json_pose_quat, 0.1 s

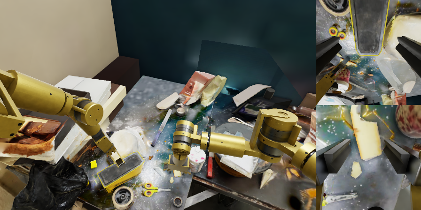R 443 -55 11, 30 -4 -95, -14 -99 0, 57. L 416 206 167, 16 -21 -97, 80 60 0, 89. Camera -28 28 879, 75 2 -66, 3 -100 0
{"right": {"position": [0.443, -0.055, 0.011], "rotation": [0.011, 0.986, -0.067, 0.153], "gripper": 0.057}, "left": {"position": [0.416, 0.206, 0.167], "rotation": [0.119, 0.441, 0.888, -0.057], "gripper": 0.089}}

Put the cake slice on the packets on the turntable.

{"right": {"position": [0.443, -0.055, 0.017], "rotation": [0.011, 0.986, -0.069, 0.153], "gripper": 0.056}, "left": {"rotation": [0.119, 0.441, 0.888, -0.058], "gripper": 0.091}}
